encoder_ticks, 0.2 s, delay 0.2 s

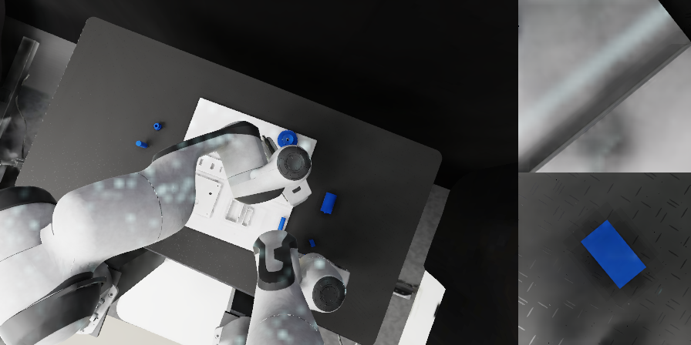R joints 11 15 -13 -164 59 176 -15, 293 -334 30, -1 0 -100, 1 -100 0, 60. L joints -24 44 -18 -99 19 137 33, 502 -169 51, -4 3 -100, -63 -77 0, 11. Camera 448 -132 910, 4 2 -100, 35 -94 0
2177,2215,1905,182,2723,4053,1872,60,1778,2552,1841,925,2263,3605,2425,11

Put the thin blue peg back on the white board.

2097,2250,1987,211,2827,4074,1769,60,1778,2559,1843,930,2263,3608,2428,0
